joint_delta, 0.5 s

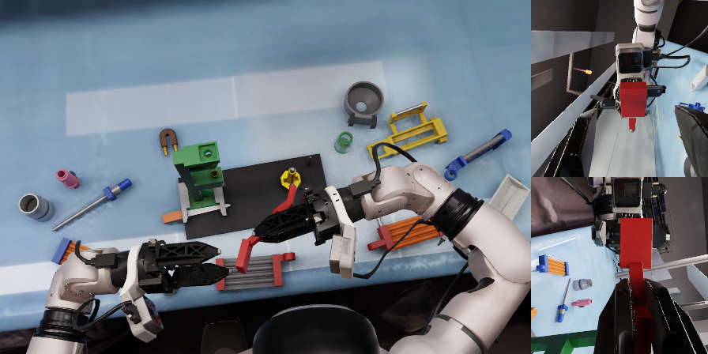R joints -70 -62 62 -1 17 -58 21, 202 29 282, -23 97 -5, 26 12 96, 10. L joints -14 71 -14 -4 -31 -80 -42, 170 93 281, -2 -99 14, -27 -12 -96, 59. Camera 86 37 952, 28 -3 -96, -10 -100 0

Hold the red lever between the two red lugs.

R500500500500502501500490 L502501510499496503496501
